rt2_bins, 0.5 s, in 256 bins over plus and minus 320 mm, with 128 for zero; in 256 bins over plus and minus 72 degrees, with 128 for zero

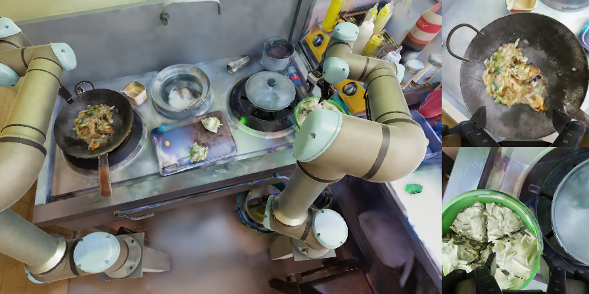R 543 -480 212, 0 0 -100, 88 47 0, 60. L 577 549 291, 0 -1 -100, -64 -77 0, 87. Camera -105 -26 1051, 47 -3 -88, -9 -100 -2

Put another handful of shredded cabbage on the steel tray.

0 129 124 128 128 128 126 77 128 128 128 128 128 128 0
